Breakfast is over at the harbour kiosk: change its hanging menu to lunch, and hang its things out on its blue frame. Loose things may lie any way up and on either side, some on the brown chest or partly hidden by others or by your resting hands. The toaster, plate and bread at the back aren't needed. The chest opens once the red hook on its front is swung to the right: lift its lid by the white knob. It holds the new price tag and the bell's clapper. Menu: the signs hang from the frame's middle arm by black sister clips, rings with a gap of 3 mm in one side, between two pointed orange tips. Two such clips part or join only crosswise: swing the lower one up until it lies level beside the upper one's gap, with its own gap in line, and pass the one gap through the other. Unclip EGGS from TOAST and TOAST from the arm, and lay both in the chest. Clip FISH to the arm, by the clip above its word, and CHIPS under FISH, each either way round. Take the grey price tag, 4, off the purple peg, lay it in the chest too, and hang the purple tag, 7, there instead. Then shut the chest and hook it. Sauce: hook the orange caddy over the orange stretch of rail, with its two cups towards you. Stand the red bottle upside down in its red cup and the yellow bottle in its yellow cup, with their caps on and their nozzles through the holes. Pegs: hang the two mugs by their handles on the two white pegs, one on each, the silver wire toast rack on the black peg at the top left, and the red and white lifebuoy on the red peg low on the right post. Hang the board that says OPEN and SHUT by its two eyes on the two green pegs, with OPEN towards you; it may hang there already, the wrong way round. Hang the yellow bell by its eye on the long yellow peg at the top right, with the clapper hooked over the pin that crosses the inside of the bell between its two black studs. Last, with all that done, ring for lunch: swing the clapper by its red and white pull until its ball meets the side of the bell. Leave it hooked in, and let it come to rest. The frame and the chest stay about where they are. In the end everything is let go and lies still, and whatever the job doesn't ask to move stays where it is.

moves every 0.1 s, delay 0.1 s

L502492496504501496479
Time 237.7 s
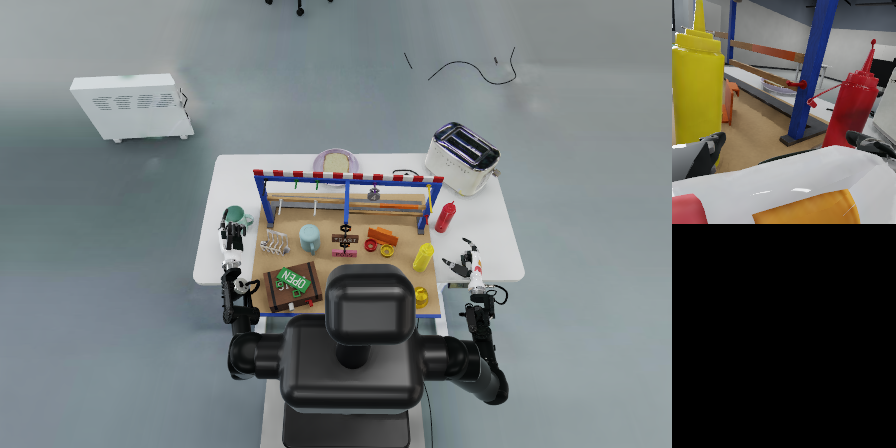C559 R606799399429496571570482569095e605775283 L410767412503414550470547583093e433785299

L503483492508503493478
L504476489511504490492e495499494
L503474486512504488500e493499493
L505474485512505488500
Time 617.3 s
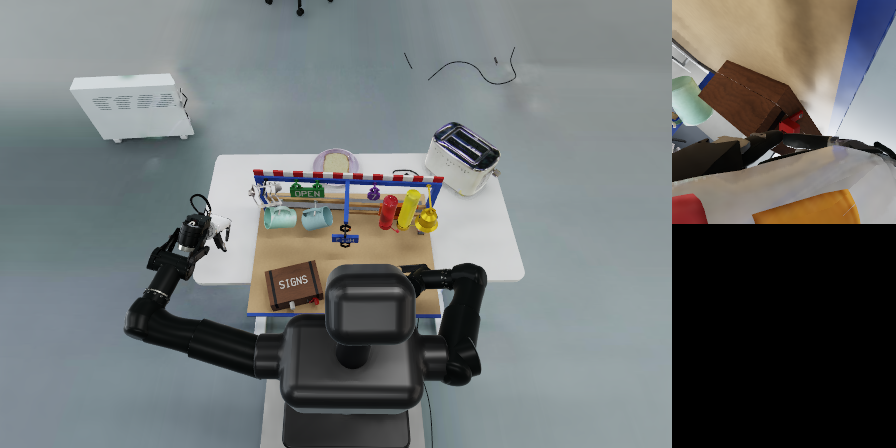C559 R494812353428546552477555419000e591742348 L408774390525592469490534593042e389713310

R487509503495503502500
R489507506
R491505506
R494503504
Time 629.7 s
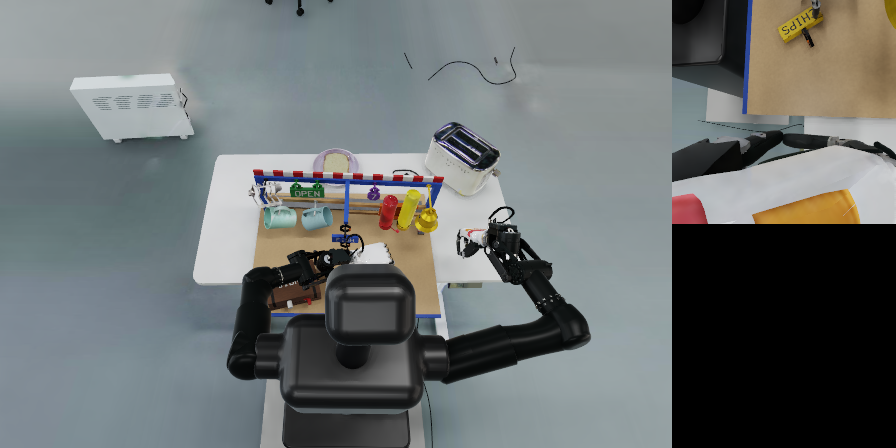C559 R599772383455586476498525597000e627705305 L541811382535588467585485550058e444754349

R506497502502501495500
R506497502502500495500
R505497502502500496500
R503497502
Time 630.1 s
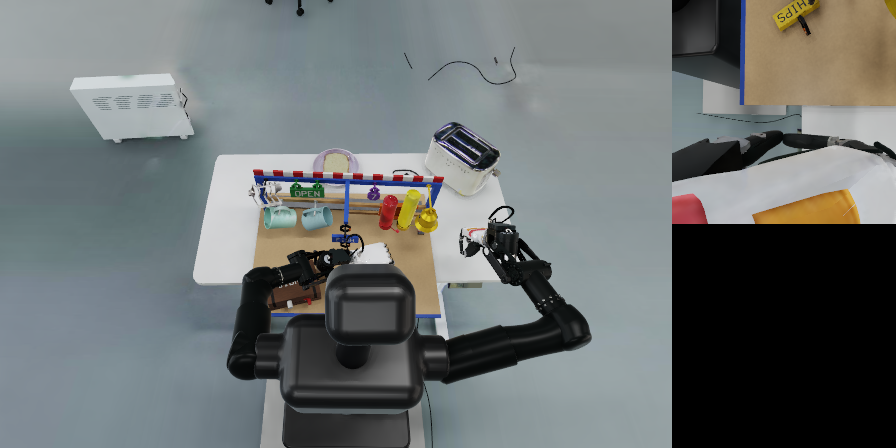C559 R601772383461590478500524597000e627705304 L541811382535588467585485550058e444754349

R501498502
R501499501
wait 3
L502506499
L503512497
L501510497
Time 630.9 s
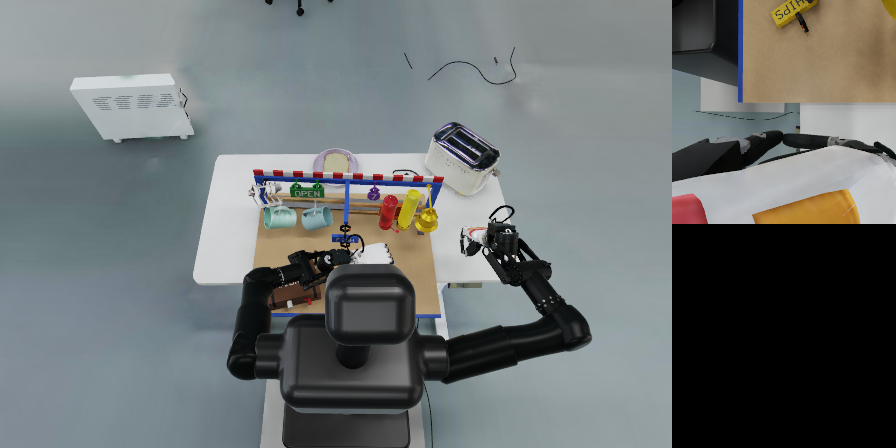C559 R601771383462590479500523597000e627705304 L541812382535588467585485550058e445755349

L501509498
L501509498
L501510497
L501507498
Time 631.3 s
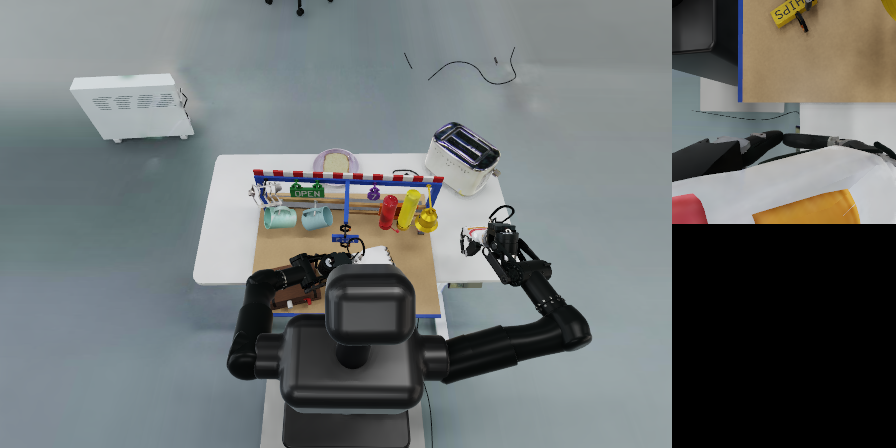C559 R601771383462590479500523597000e627705304 L542816381535588467585485550058e446757348

L501507498
L501507498
L501508498
L501506498
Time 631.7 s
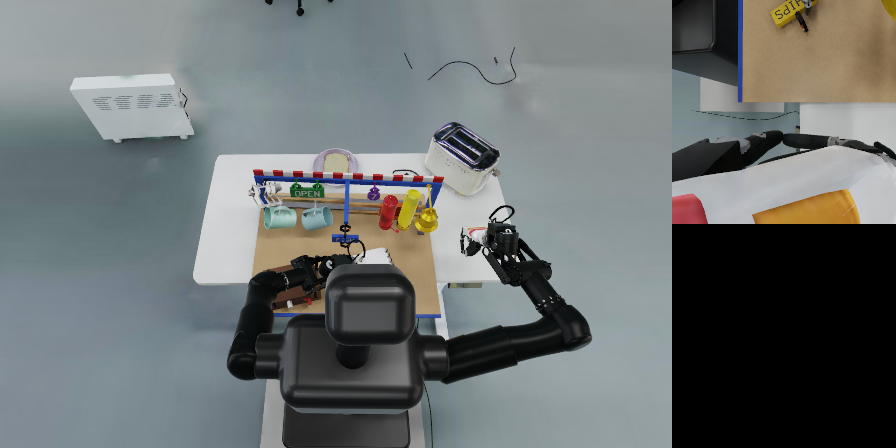C559 R601771383462590479500523597000e627705304 L542818380535588467585485550058e448758348

L500503499
hold
hold
hold
L500501500499500500460
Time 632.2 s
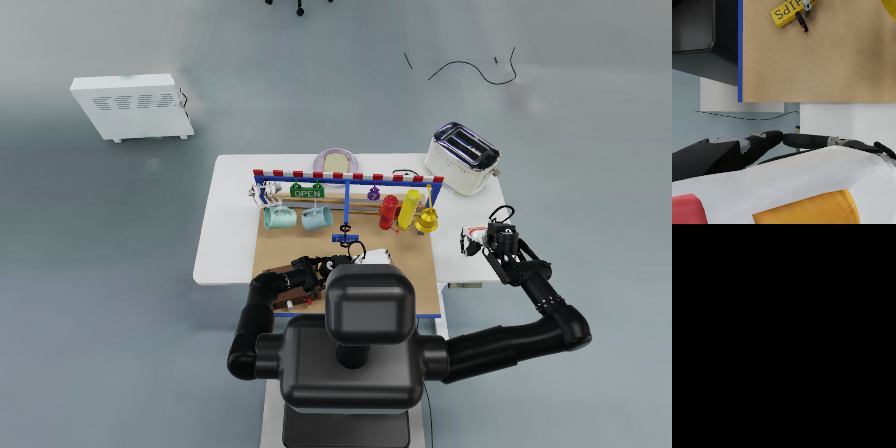C559 R601771383462590479500523597000e627705304 L543819380535588467585485550058e448758347

L500501500499500500460
L500500500500499500465
L500499500500499500469
L499500500500500500469
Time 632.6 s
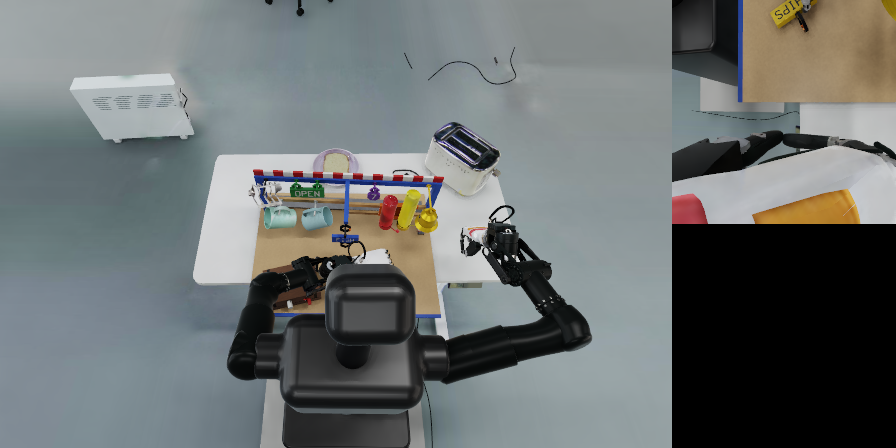C559 R601771383462590479500523597000e627705304 L543819380535588467585485550037e448758347

L499500500500500500469
hold
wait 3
L500491500
L500482500
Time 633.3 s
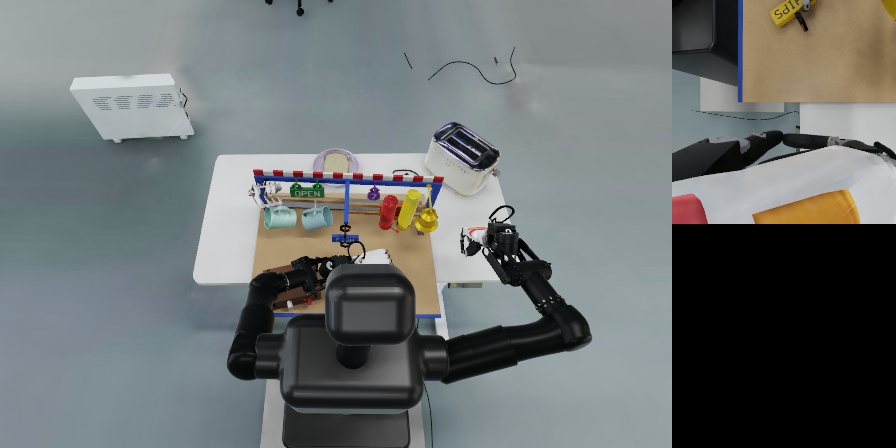C559 R601771383462590479500523597000e627705304 L542819380535588467585485550037e448758347

L501479501
L501483500
L500491500
L500496501
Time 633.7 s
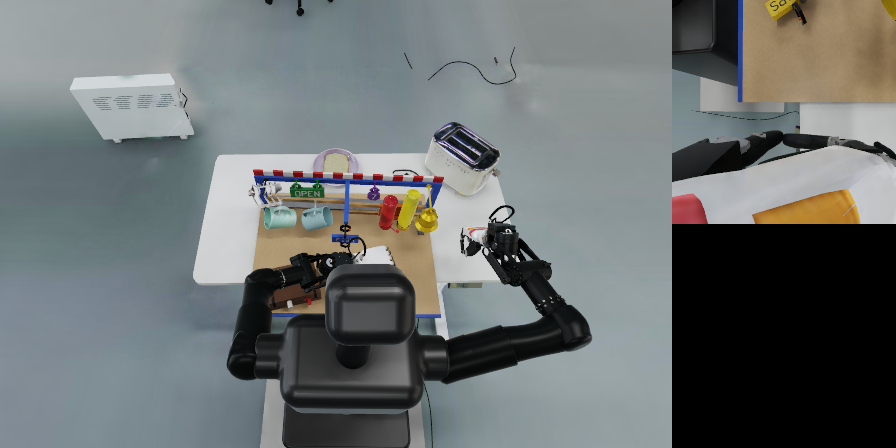C559 R601771383462590479500523597000e627705304 L543812380535588467585485550037e445755349

hold
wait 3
R494500499498501505537 L493489494500498504490
R489500497497502510537 L485478487500495507490
R487501496496503513521 L483470486500495509490
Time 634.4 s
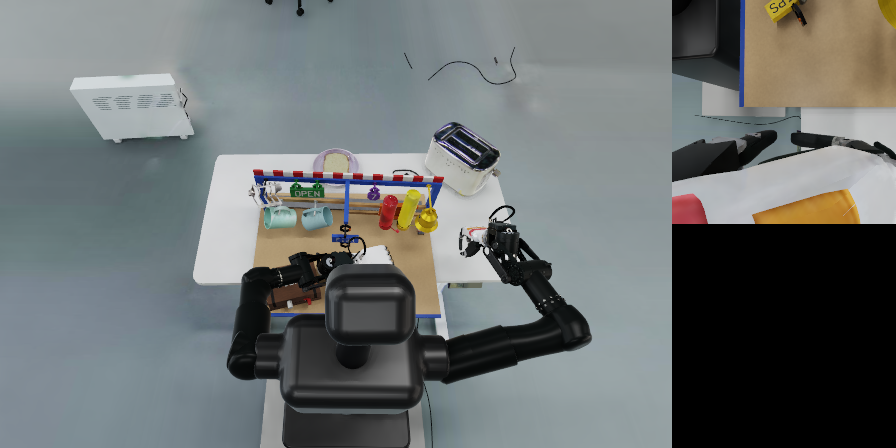C559 R599771383455587478500524597027e627705304 L539808378531589468584490554037e441752350

R487502495495503514506 L482470488500495512490
R490502496495502510500 L486475492501497510490
R489502496495503510500 L487474494500496509490
R486502495494504513500 L484471496499494512490
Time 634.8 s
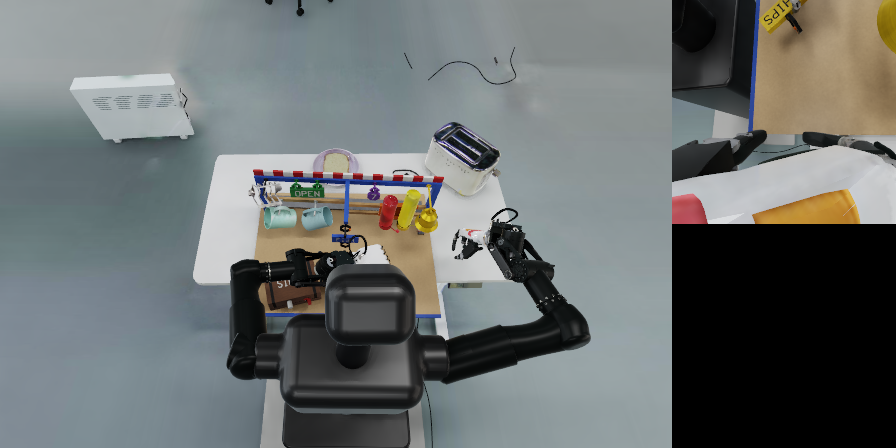C559 R593771381440576475499531595030e627705305 L532798374518593468580505560037e436744353

R490503496495503510500 L489475497501496509490
R491503496495503509500 L490474500501496508490
R488502495495504511500 L486471500499494510490
R489502496495504511500 L488468503500494509490
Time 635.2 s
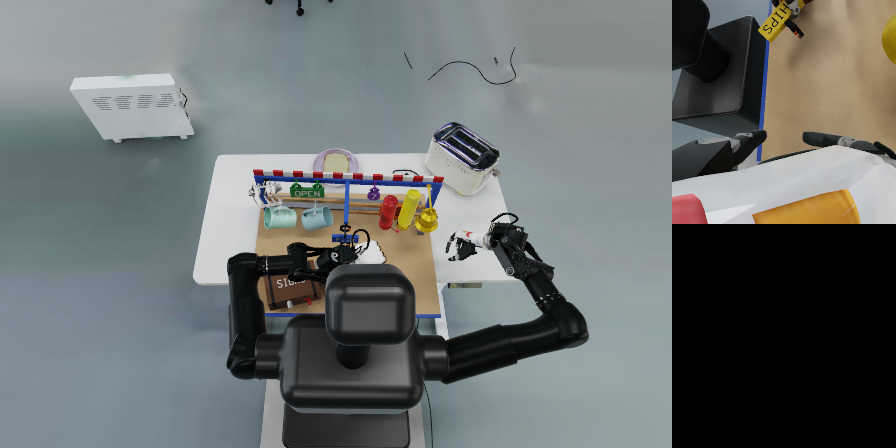C559 R589772380428564473498537593030e627706306 L526787373507594467573518566037e437737355

R488502496494505511500 L488469504501495508490
R486502495493506512500 L487468506501495508490
R490503496494505509500 L491475506501496506490e502464503
R490503496493505510500 L492479508502497505490e501461502
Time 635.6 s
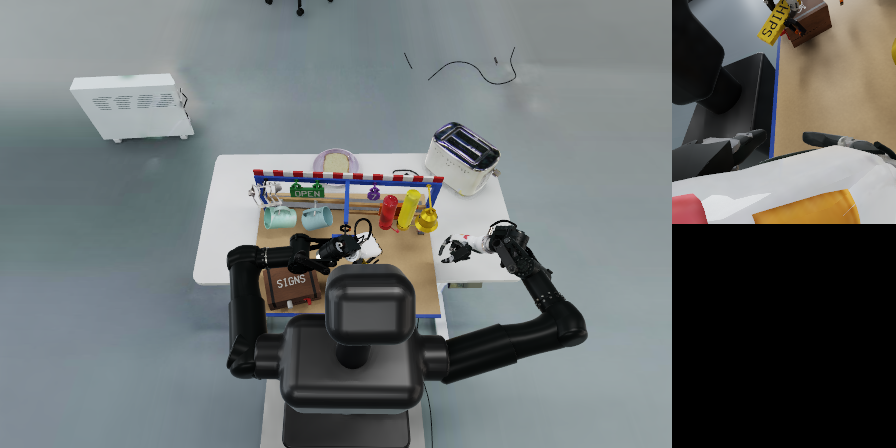C559 R584772378417549474498545589030e627706307 L521775373499594466565526571037e438728356

R485502495492507513500 L488478511503497506490
R484503494490508514500 L493486508502498503490
R484504494490508513500 L499495504e500481498
R484504494489508512500 Le500479498
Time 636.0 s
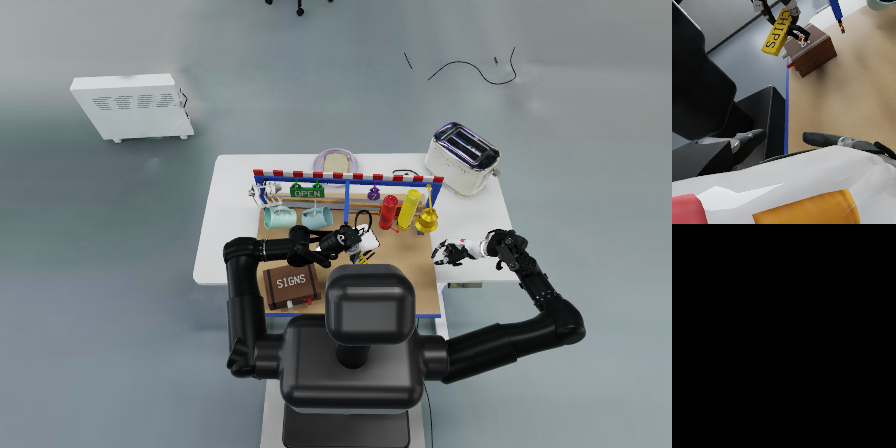C559 R578772376408531478498554584030e627707308 L519770376495594468562528573037e439718356

R483503494489508512500 L498500502
R483503494489508512500
R483503493488509512500 Le502485498
R483504493488509512500 Le503479496
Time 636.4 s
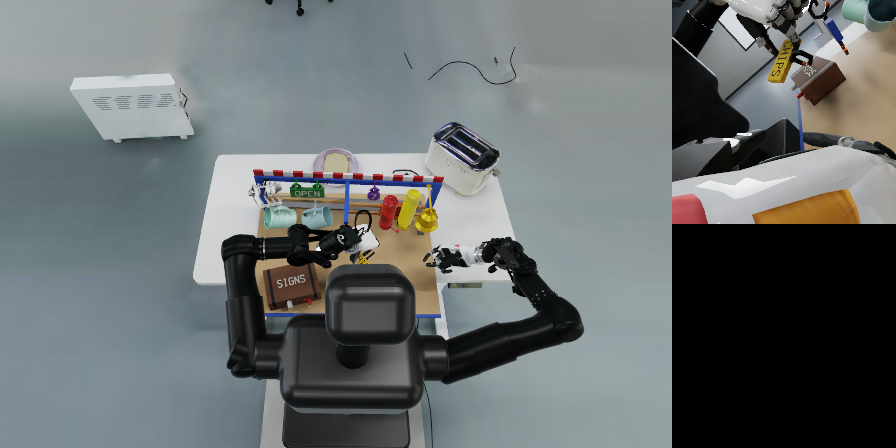C559 R571772375401511487498566575030e627708309 L518770376495594468562528573037e439714356

R483504494488508511500 L499499502
R484503494487509510500
R484503493487509510500
R483503493487508510500 Le503481496
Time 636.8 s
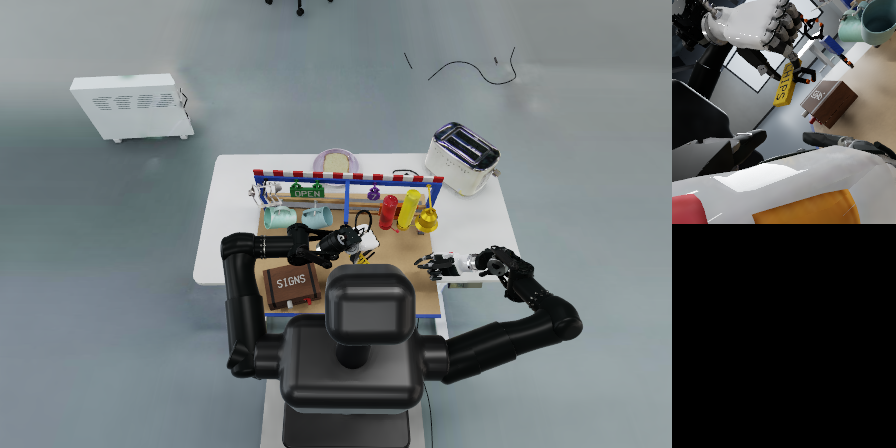C559 R564773373400494500495578562030e627709310 L518770376495595468562528573037e439710355

R483503494487508510500 Le504479495
R483503494487508510500 L498499503
R484503493486509509500
R484503493485508509500
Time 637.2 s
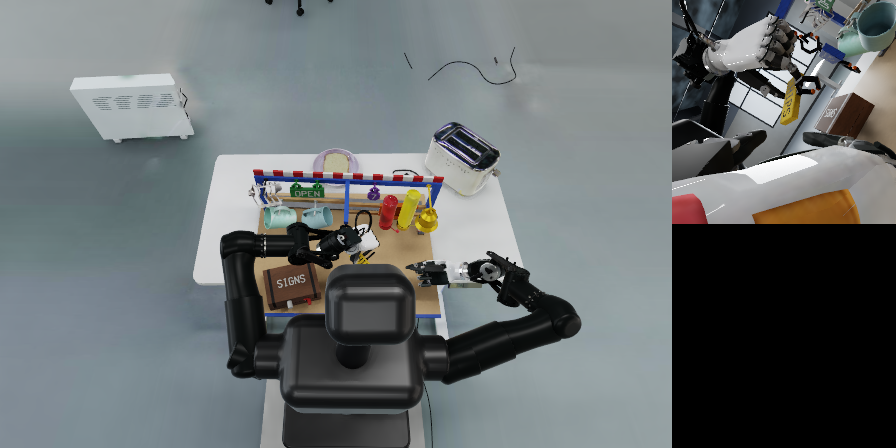C559 R558774371403481516490588547030e626710312 L518770376495595468562528573037e440706354

R484502493485508509500
R484503494486508508500 Le504487496
R483502493486508508500 Le504486496
R483502493485507508500
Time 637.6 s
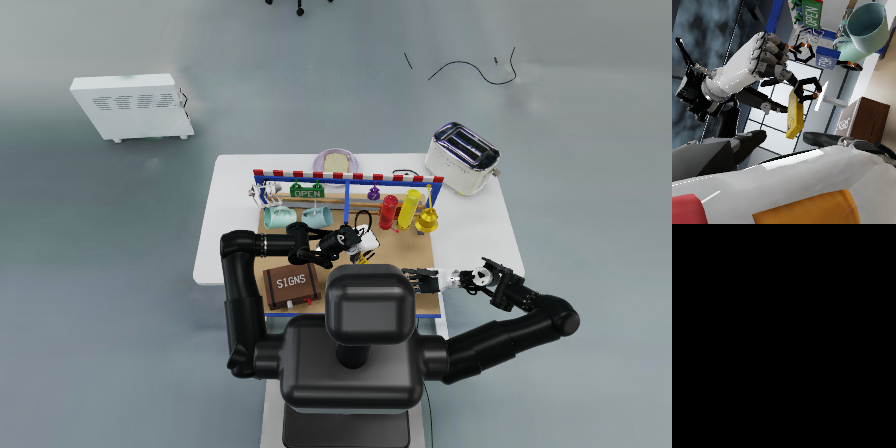C559 R551774368409474533484594530030e626711313 L518770376495595468562528573037e440704354

R484502493484507508500
R484503494484507508500
R484503494485507508500
R484502494484507508500 Le504489497
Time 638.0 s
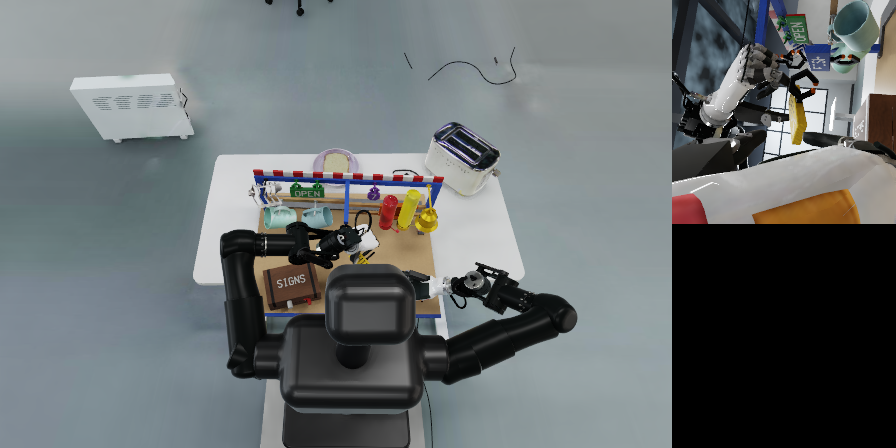C559 R545775366417474548475596510030e626712315 L518770376495595468562528573037e440702353

R484502494484507507500 Le504489496
R484502493485506507500
R486502495487505506500
R491502496490504504500
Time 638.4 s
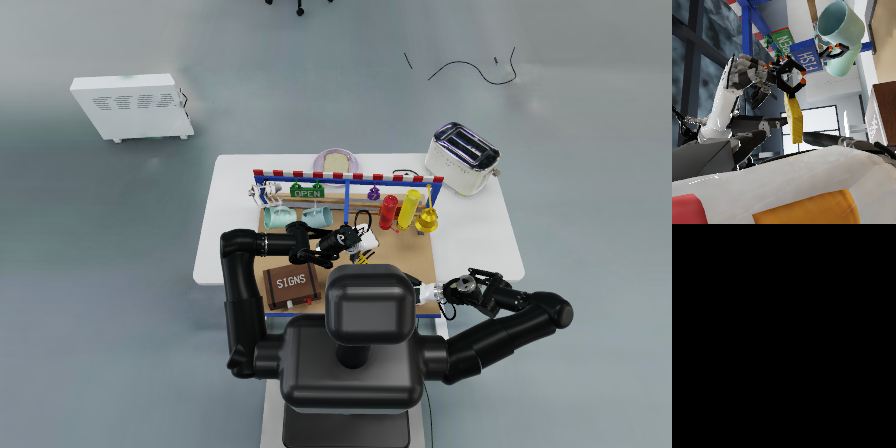C559 R538776364425479563465593490030e625714317 L518770376495595468562528573037e441700353

R493501497492503504500
R493501498492503504500
R492501498492503503500 Le504491497
R494501498495502502500 Le504490496
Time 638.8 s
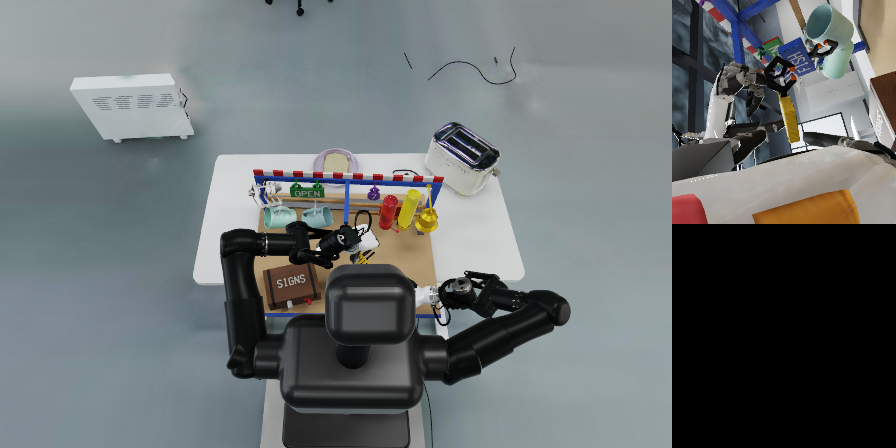C559 R535776363429483568460589481030e625715318 L518770376496594468562528573037e441699352

R494501498495502503500
R494501498493503503500
R495501498495502502500
R498500500
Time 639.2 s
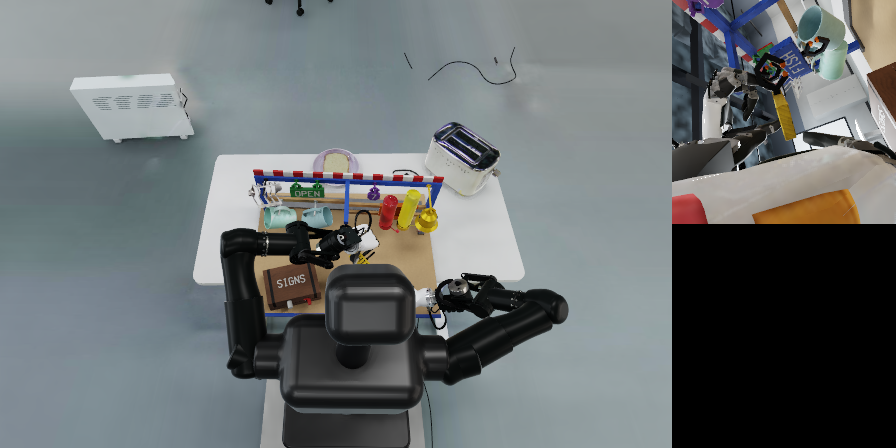C559 R533776362431486571456586475030e624716319 L518770376495595468562528573037e442697352

hold
hold
hold
hold
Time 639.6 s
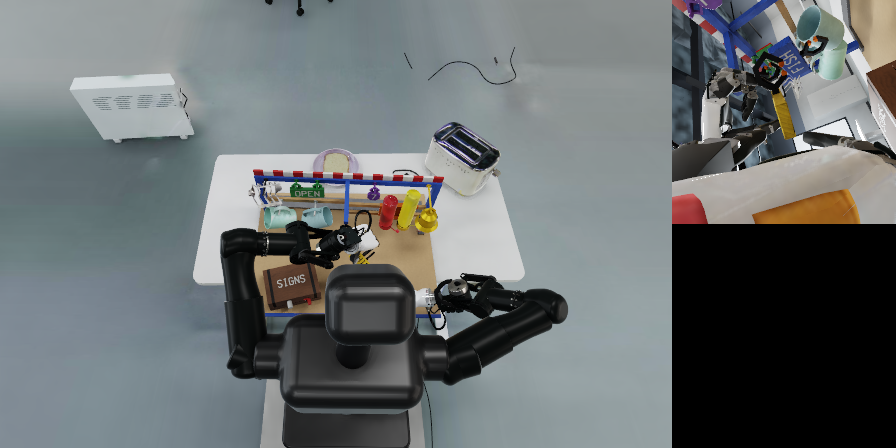C559 R533776362432486572456586475030e624716320 L518770376495595468562528573037e442697352

hold
R495499505
R491499510499499500500
R493499508
R494498507
R494498508
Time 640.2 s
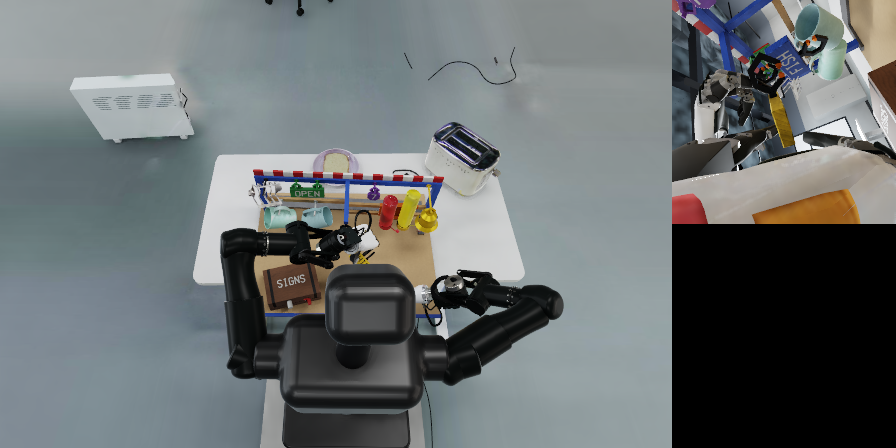C559 R530776364431487571456586474030e623717322 L518770376495595468562528573037e442697352

R494498508
R496499506
R496499506
R496498507500500500500
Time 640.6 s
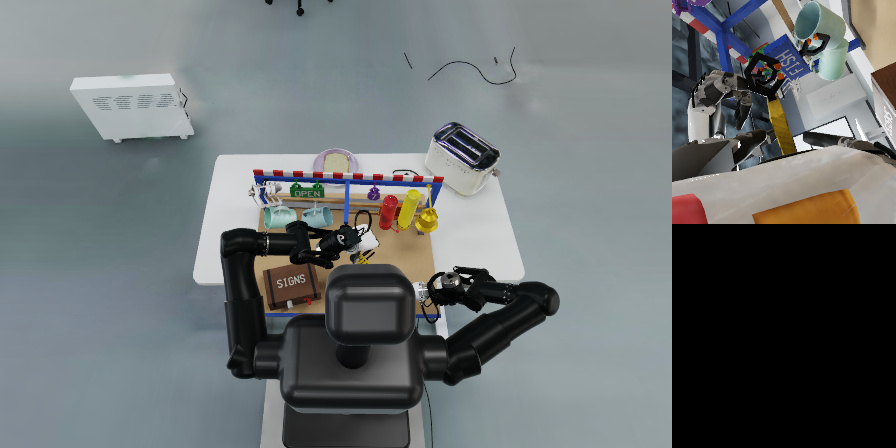C559 R528776367431487571456586473030e621717325 L518770376495595468562528573037e442697352

R496498507
R496498505
R498499503
R500500502
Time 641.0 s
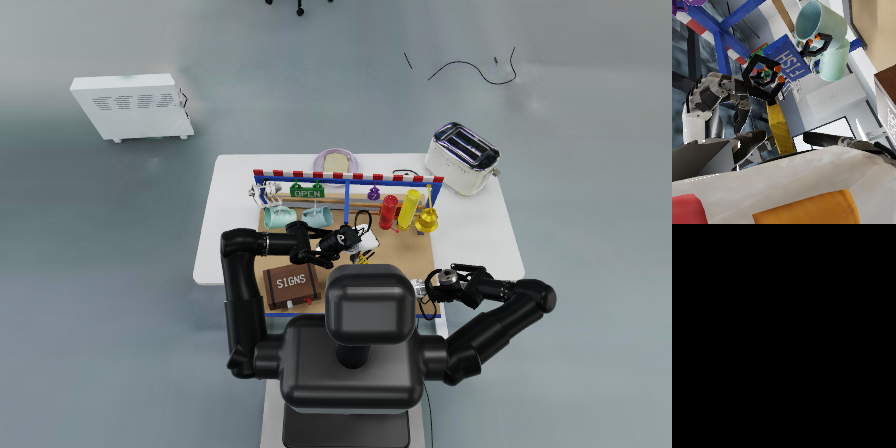C559 R526775369431487571456586473030e620717326 L518770376495595468562528573037e442697352

hold
hold
hold
R500499501500499500465
R500499501500499500465
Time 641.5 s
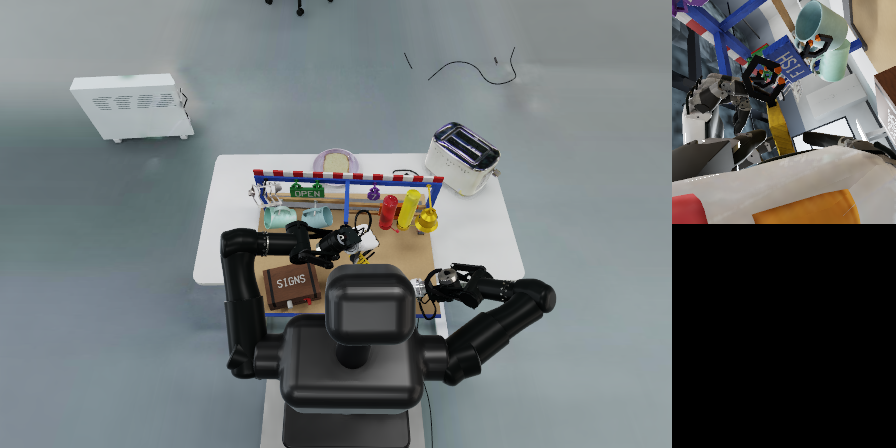C559 R526775369431487571456586473013e620717327 L518770376495595468562528573037e442697352

R500500501500500500491
R500500500500500500491
R500500500500500500491
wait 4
L500500500500500501532
L500500500500500500532
L500500500500500500521
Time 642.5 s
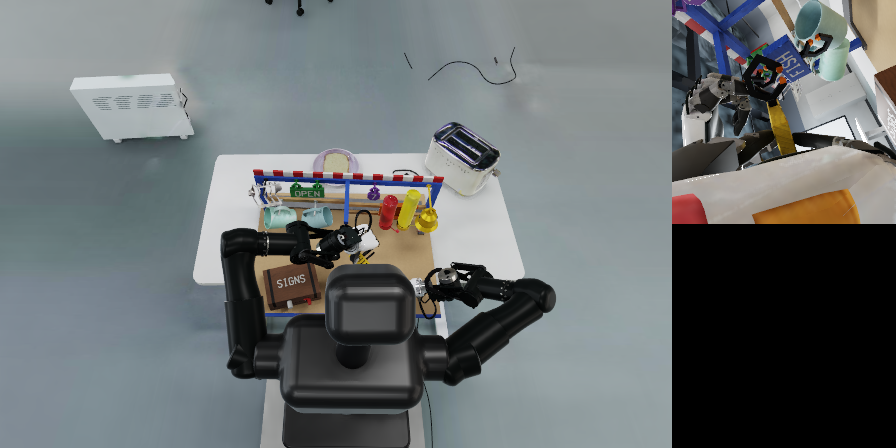C559 R526775369431487571456586473013e620717327 L518770376495595468562528573046e442697352

L500500500500500500506
hold
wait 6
L500489503
L501479507
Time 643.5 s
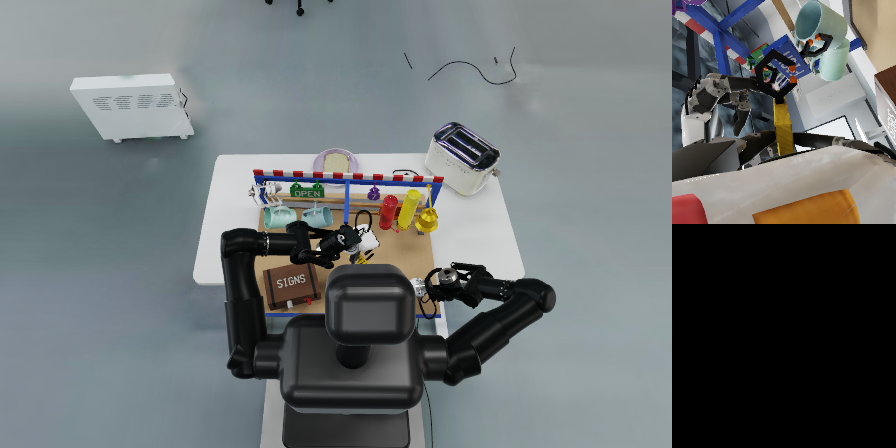C559 R526775369431487571456586473012e620717327 L518769376494594468562529573058e442696351

L502477509
L502481507
L501489504
L500496502
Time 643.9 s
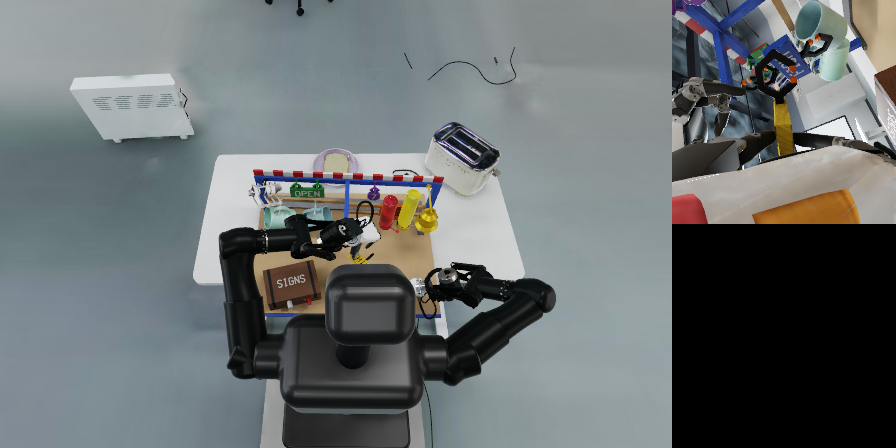C559 R526775369431487571456586473012e620717327 L519762379495595468562528573058e442693350

hold
hold
R500501498505499498492 L494486496501499501500
R501502497509498495492 L488473491502498501500
R501501496506498496492 L492479495
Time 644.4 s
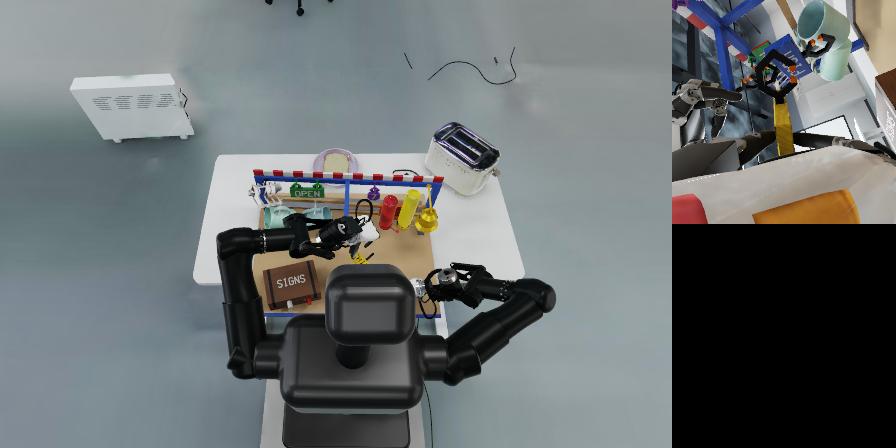C559 R526776369430485569459588477012e620717326 L517758377494595468561529574058e441691348

R501501497506498497492 L488482496502498501500
R502502496509498495492 L481477495502496502500
R502502495511498494492 L479471495503495501500
R502501495511497495492 L475475497503495501500
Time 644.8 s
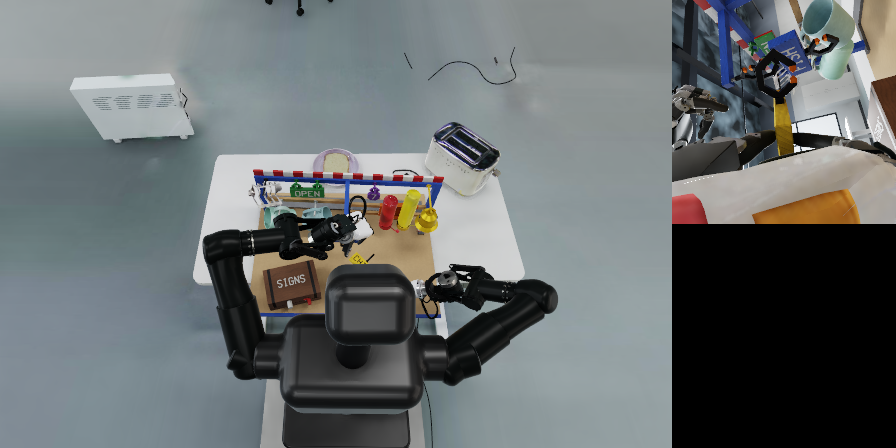C559 R527777367426481565466594489012e621716325 L510748375494595470556528578058e435685342

R502502496510497495492 L471479500503494502500e482480476
R503502497511498494492 L469481501503493502500e484480474
R503502496511497494492 L467485503503493502500
R503502496510497495492 L465490504502493502500
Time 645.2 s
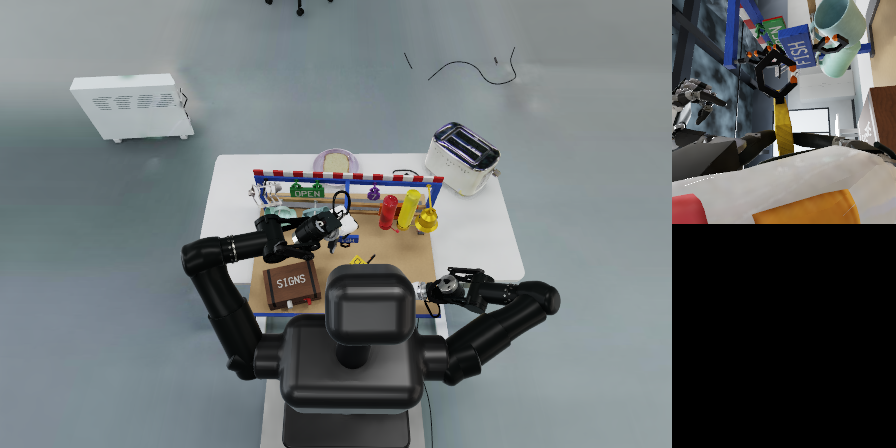C559 R528777366422478559473596502012e621716324 L499741375494596473549526583058e428679335

R503502497511497495492 L464493504501492502500
R502501497506499497492 L479496502501495501500e492492484
R502501497506499497492 L479499503501496501500e493492484
R503503497509497495492 L470499505501494502500
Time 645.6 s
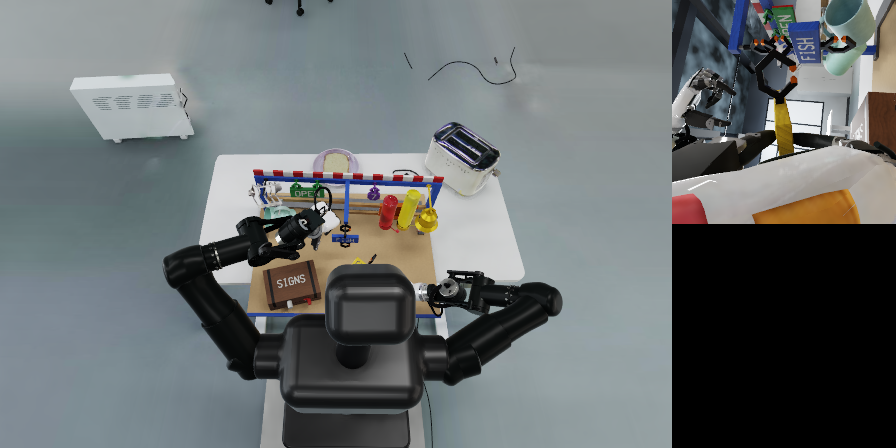C559 R529778365419475553479597514012e622715323 L487738376495596474541526587058e421677328

R504503497510497495492 L464499506501492502500
R503502498506499497492e503503495 L479500503500496501500
R503502498506499497492 L479502503500496500500
R503502497509497496492 L470504505500494501500e486502486
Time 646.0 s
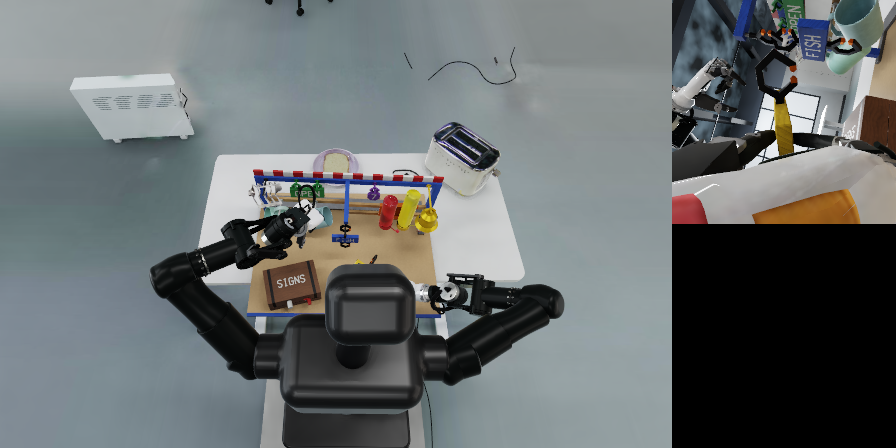C559 R531779365416474548484595525012e623716322 L476738377495597474534526590058e416678324

R504503497510497495492 L463505506500493501500e484503484
R503503498506498497492 L479502503500496500500
R503502498506498497492 L479504503500496500500
R504502499509497496492 L471507504500494501500
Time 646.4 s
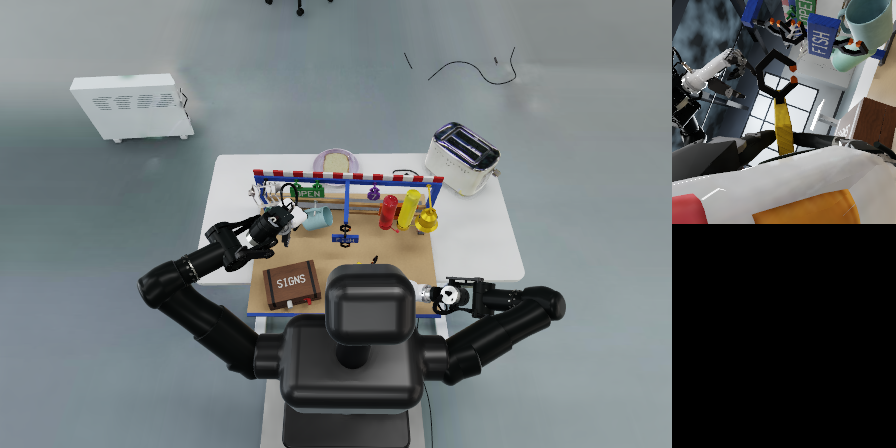C559 R532779364413473541488592536012e623716321 L465739379496597474527526593058e410680319

R505503499511497495492 L465509504499492501500
R504502499506499497493 L479506502500496501500
R504502499506499497493 L479507502500496500500
R504502498509497496493 L472509504500494500500e490506490
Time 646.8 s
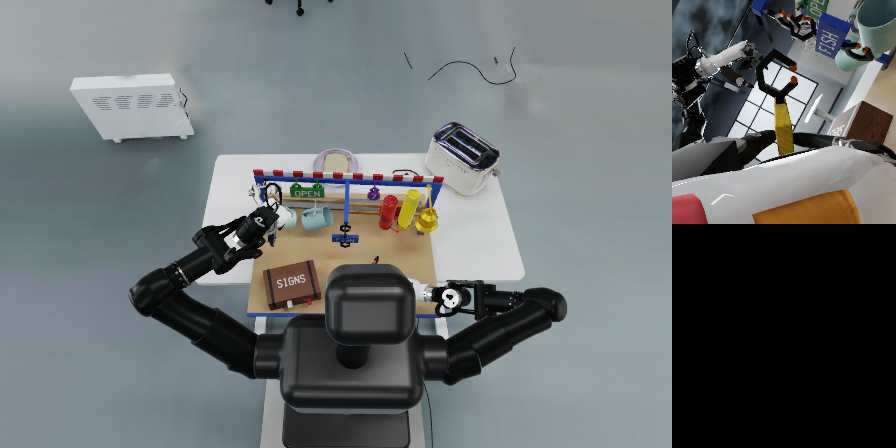C559 R534780364410472533492587549012e624716320 L453742381496597475519525595058e405683316

R505503499510497496493 L466512505499493501500e489507489
R503503500506499497493 L480506503500496500500
R504503500506499497493 L480508502500495500500
R504502499510497496493 L472512504500494501500
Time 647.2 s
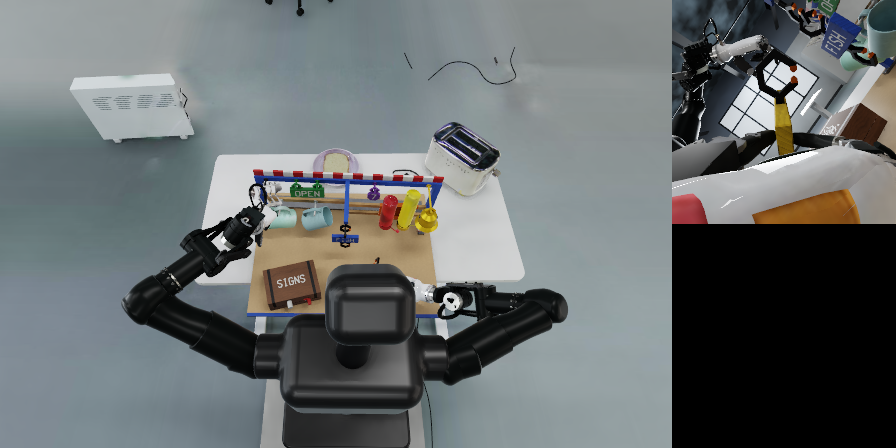C559 R535780364408473527493581558012e624716319 L443745382497597474512526596058e401686313

R505502500511497495493 L467515505500492501500
R504502501506498497493 L481509502500495500500
R504502501506498498493 L481510503501495501500
R505502501510497496493e503504495 L474514506502493502500
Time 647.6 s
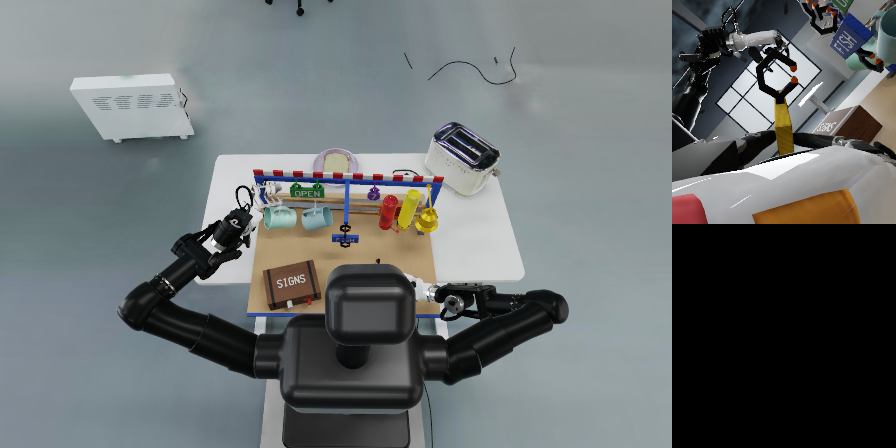C559 R536780364405474520494574568012e625716319 L433749384498597475504525597058e398690311

R505503501511497495493e503504495 L469519505501491502500e495505496
R504502502506499498493 L482512503500495501500
R504501502507498497493 L482512504501495501500
R504501502512496495493 L476516508503492502500
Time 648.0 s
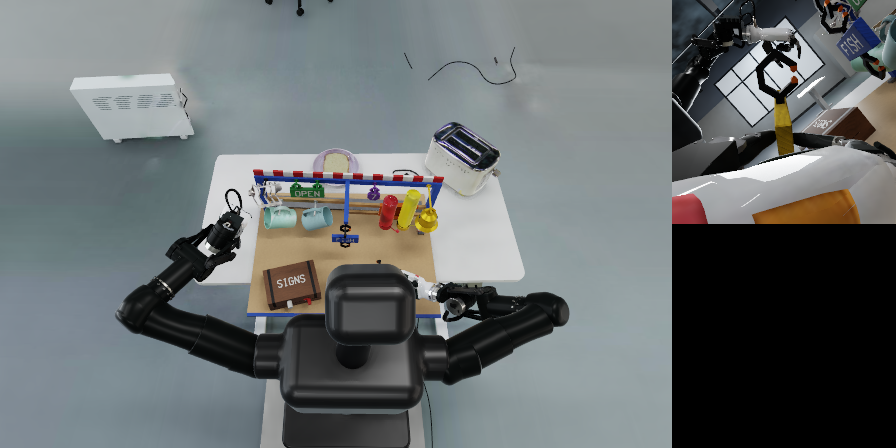C559 R537781364403477512494563577012e625717318 L423755386498597477494522597058e396692310

R505502503510497496493 L477517505501492502500
R505502503511496495493 L481515504501494502500
R505502503515495494493 L481516506503493502500
R505501505517494494493 L488512503501496501500
